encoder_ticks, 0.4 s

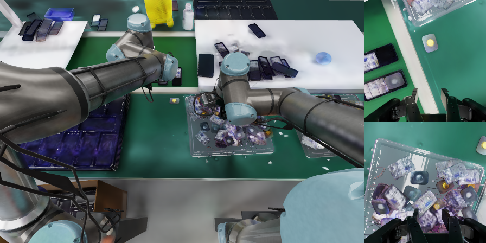R joints 93 -83 124 -137 -94 76, 468 -169 81, 10 -7 -99, 95 29 8, 50. L joints 64 -61 93 -122 -90 -95, 629 140 70, 0 0 -100, -93 36 1, 49. Camera 75 2 741, 46 -1 -89, 0 -100 1
3105,1105,3456,494,976,2908,50,2775,1353,3106,665,1024,962,49

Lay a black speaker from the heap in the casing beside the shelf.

2957,968,3661,393,989,2710,49,2657,1367,3143,613,1024,648,49
